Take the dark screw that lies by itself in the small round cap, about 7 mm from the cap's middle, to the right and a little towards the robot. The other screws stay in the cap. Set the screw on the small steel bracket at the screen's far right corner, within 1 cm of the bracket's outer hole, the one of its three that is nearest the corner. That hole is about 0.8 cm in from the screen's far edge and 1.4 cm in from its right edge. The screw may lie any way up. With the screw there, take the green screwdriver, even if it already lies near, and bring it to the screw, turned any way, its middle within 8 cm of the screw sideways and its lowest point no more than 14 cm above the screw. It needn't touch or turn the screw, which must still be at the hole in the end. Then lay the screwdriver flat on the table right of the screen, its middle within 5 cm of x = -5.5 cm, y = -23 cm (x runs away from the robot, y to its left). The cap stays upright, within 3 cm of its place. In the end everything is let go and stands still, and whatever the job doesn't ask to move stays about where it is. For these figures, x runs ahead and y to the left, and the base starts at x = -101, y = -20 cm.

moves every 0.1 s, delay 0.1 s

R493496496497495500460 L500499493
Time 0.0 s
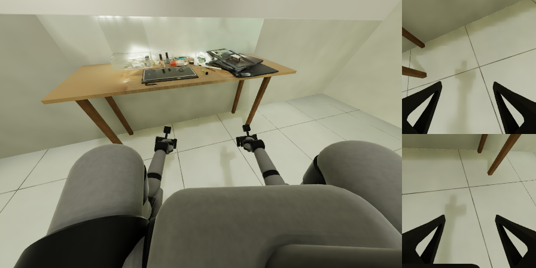C546 R580658388511565575598479504089e572604270 L439660383485567572598521501089e453605266

R487494490494490499460 L498502483
R482491487492486498460 L499501475
R481493484490485498460 L496505466
R482492484490486498471 L495503462
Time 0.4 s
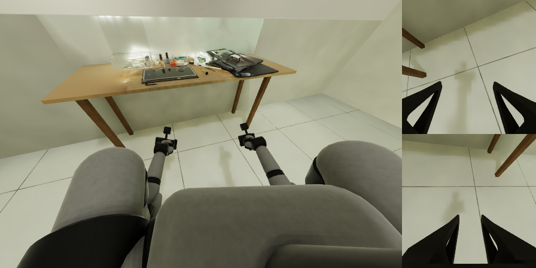C546 R574654385501571571596479519030e576603268 L441657378486567573598520501089e453607261

R484490487491486498488 L494501459e501509460
R490492493495491498500 L495503470e504507471
R491493492495491498500 L498505469
R486494487492489499500 L500502464
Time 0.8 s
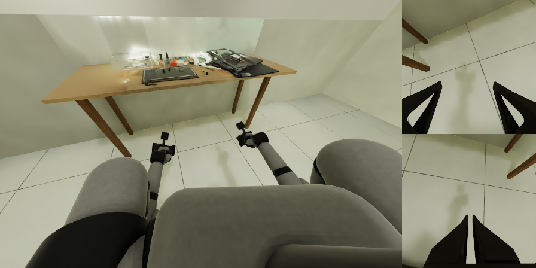C546 R567650380491577563591480537008e584599269 L440656365484567573598521502089e453609248

R488494490494490499500 L498499470
R491491493495491498500 L499505466
R486493488492489498500 L499500462
R487494490494490499500 L499500468
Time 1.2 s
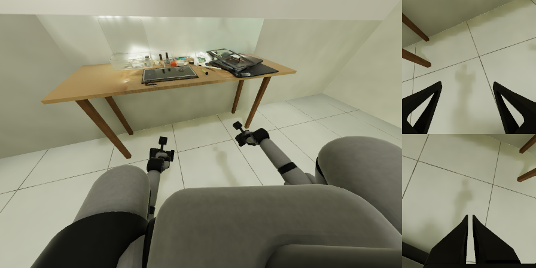C546 R562648377485582556585482549008e589595270 L440655356484567573598521502089e453610239

R490491492495490499500 L500504467
R488492489493489498500 L501501463e505496465
R489493490494491498500 L500500469e504496470
R490490492494491498500 L501504467
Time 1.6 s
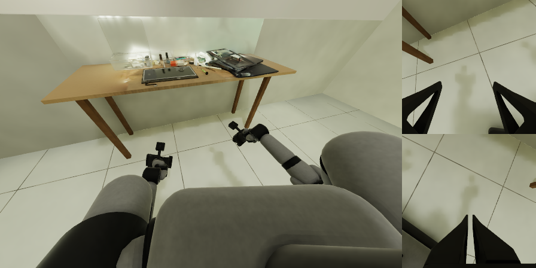C546 R554644372477587544575487565008e594588274 L440652342484566573598521503089e454609225

R489492489493489498500 L500501467
R490492492494491499500 L502499473
R492492493495492499500 L503503475
R491494491494491498500 L502500480
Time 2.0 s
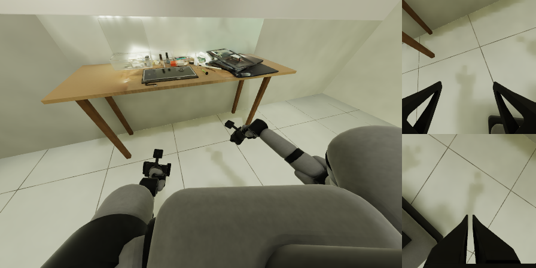C546 R549641369473590535566491575008e596583278 L439652332483567572598522503089e456607216

R492495491494492498500 L502500482
R498496495496495498500 L503502485
R501497496497497498500 L500501489
R500500494497497498500 L499500492
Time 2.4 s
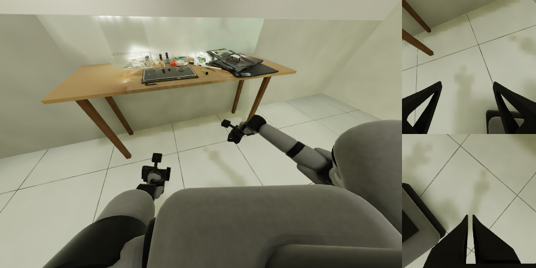C546 R544637366469592526556496583008e598577282 L440651326485568572598520503089e454603210

R499501494497496499500 L500500492
R499500495497496499500 L499500492
R501499496497497498500 L500500492
R500498497497497498500 L500501492
